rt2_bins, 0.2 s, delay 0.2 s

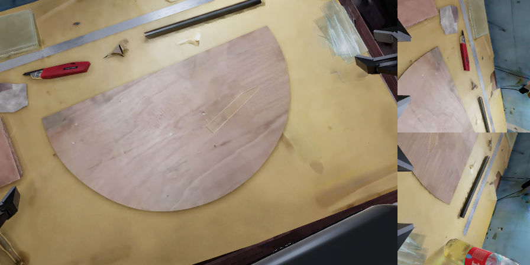R 363 -416 194, 71 39 -59, 51 -86 4, 67. L 353 400 199, 69 -43 -59, -48 -87 7, 67. Camera 167 57 822, 24 -9 -97, -37 -93 0

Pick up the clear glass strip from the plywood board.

0 138 165 111 120 133 188 145 122 101 119 104 145 100 173
